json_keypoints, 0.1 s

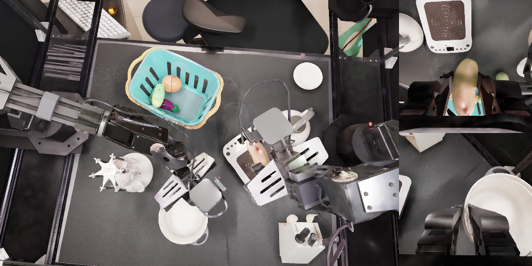R 193 2 161, 54 43 -72, 74 -65 17, 5. L 92 120 265, -22 -19 -96, 61 -79 2, 29. Camera 139 -5 758, -19 -2 -98, -9 100 0
{"right": {"points": [127.6, -49.6, 247.8, 183.3, 9.8, 158.7, 202.0, -6.7, 163.0]}, "left": {"points": [118.5, 143.1, 379.9, 106.8, 100.7, 265.6, 77.0, 139.5, 264.8]}}

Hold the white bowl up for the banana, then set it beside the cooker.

{"right": {"points": [114.5, -46.6, 243.0, 167.1, 14.3, 153.4, 182.8, 2.4, 156.8]}, "left": {"points": [160.7, 153.2, 366.0, 131.7, 125.1, 252.6, 119.9, 141.2, 253.4]}}
